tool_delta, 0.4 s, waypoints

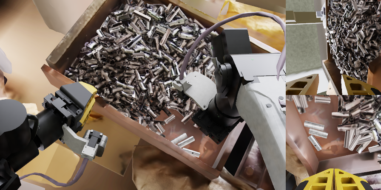R 142 611 181, -4 100 1, 71 2 70, 0. L -102 552 220, 63 34 70, -23 94 -25, 27. Camera 702, 0 93 37, 100 0 0

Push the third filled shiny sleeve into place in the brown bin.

R534484537489504590500 L501500500501500501501
